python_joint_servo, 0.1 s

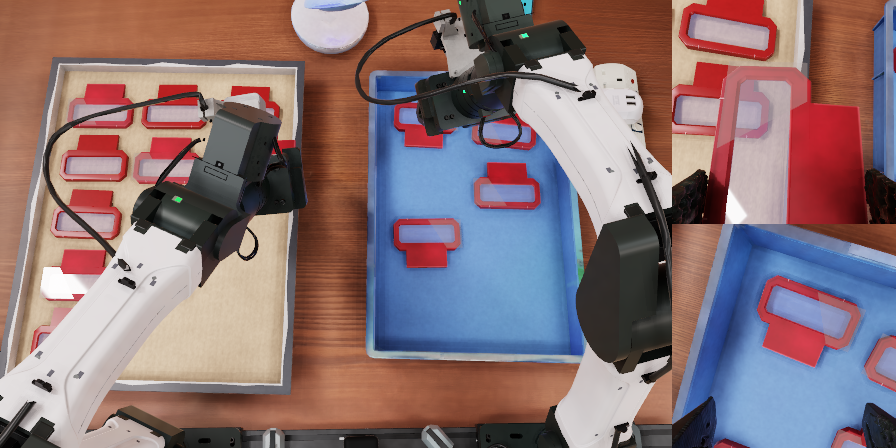R joints 15 113 93 -52 -7 0, 429 -122 125, 27 20 -94, 28 -95 -12, 68. L joints -26 81 56 -30 -7 -27, 335 113 152, 55 -14 -82, 2 -98 17, 70. Camera 35 22 888, 30 0 -95, -1 -100 -1
right.servo_j([0.258, 1.977, 1.627, -0.902, -0.127, 0.002])
right.gripper.move(0.068)
left.servo_j([-0.456, 1.410, 0.971, -0.532, -0.120, -0.470])
left.gripper.move(0.070)

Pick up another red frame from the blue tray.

right.servo_j([0.225, 2.062, 1.728, -0.989, -0.077, -0.286])
right.gripper.move(0.067)
left.servo_j([-0.457, 1.416, 0.954, -0.598, -0.334, -0.695])
left.gripper.move(0.055)
